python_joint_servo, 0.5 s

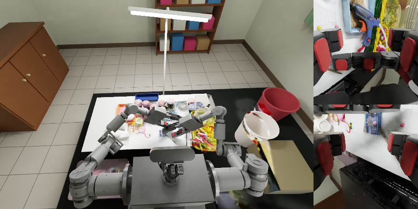R joints 143 -83 -87 -70 55 117 22, 427 -60 75, 0 71 -70, 1 -70 -71, 106. L joints -139 -97 135 -66 -68 66 -46, 505 -132 104, 0 -82 -58, 0 -58 82, 106. Camera -127 54 1184, 62 -2 -79, -4 -100 -1
right.servo_j([2.504, -1.453, -1.522, -1.227, 0.961, 2.036, 0.379])
right.gripper.move(0.106)
left.servo_j([-2.425, -1.699, 2.360, -1.148, -1.185, 1.150, -0.800])
left.gripper.move(0.106)

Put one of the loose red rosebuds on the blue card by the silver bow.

left.servo_j([-2.432, -1.698, 2.385, -1.144, -1.188, 1.131, -0.809])
